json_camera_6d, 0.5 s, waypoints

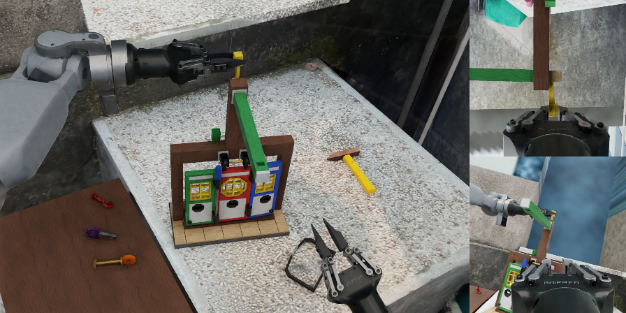R 140 116 816, -44 -80 40, 90 -41 17, 20. L 5 -166 858, 98 -8 18, -19 -70 69, 15. Camera 869, 7 -72 -69
{"right": {"position": [0.140, 0.116, 0.816], "rotation": [-0.030, -0.431, -0.902, 0.898, -0.408, 0.166], "gripper": 0.020}, "left": {"position": [0.005, -0.166, 0.858], "rotation": [-0.075, 0.711, 0.699, -0.185, -0.698, 0.691], "gripper": 0.015}}

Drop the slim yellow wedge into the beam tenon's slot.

{"right": {"position": [0.140, 0.116, 0.816], "rotation": [-0.030, -0.432, -0.901, 0.898, -0.407, 0.165], "gripper": 0.020}, "left": {"position": [0.005, -0.163, 0.860], "rotation": [-0.081, 0.712, 0.698, -0.185, -0.699, 0.691], "gripper": 0.000}}
